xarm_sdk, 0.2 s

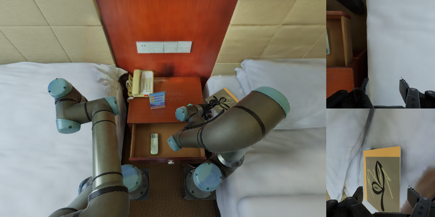R 437 -314 87, 42 -76 -50, -24 44 -87, 79. L 311 388 231, 17 -1 -99, 0 100 -1, 56. Camera -129 26 1039, 51 -1 -86, -1 -100 0
right.set_servo_cartesian([436.5, -314.3, 87.3, -119.8, 0.0, -151.0])
right.set_gripper_position(769)
left.set_servo_cartesian([310.9, 388.1, 230.8, -179.7, 9.8, 179.9])
left.set_gripper_position(546)

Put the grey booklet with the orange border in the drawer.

right.set_servo_cartesian([446.3, -333.4, 73.3, -119.7, -0.2, -151.0])
right.set_gripper_position(775)
left.set_gripper_position(545)
